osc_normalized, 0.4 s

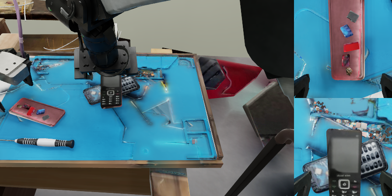R 333 78 62, 38 6 -92, 16 -99 1, 81. L 270 289 46, -13 -32 -94, -96 29 4, 85. Camera -62 -29 429, 66 2 -75, 5 -100 2

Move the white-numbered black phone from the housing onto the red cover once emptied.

[-0.025, 0.008, -0.083, -0.002, -0.010, 0.013, -0.79, -0.009, -0.009, -0.069, 0.000, 0.000, 0.000, -0.90]
